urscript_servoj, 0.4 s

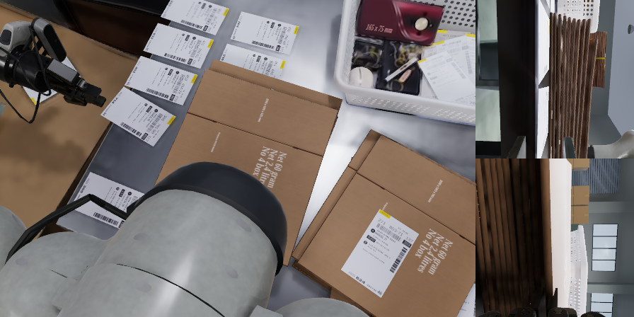R joints 68 43 28 -139 -85 76 91, 216 48 70, 99 -10 -7, 7 -1 100, 7. L joints 41 63 5 -94 -48 73 76, 402 392 12, -1 -100 -4, 1 -4 100, 34. Camera 68 -68 852, 35 16 -92, 38 -92 -1
servoj([1.1802, 0.7548, 0.4826, -2.4337, -1.4875, 1.3219, 1.5822]) # right
rq_move(234) # right
servoj([0.7123, 1.1034, 0.0898, -1.6416, -0.8437, 1.2807, 1.3276]) # left
rq_move(157) # left

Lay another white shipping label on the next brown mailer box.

servoj([1.1879, 0.7336, 0.4879, -2.4428, -1.4720, 1.2971, 1.5737]) # right
rq_move(255) # right
servoj([0.6790, 1.0759, 0.0651, -1.7239, -0.8855, 1.3632, 1.3430]) # left
rq_move(156) # left
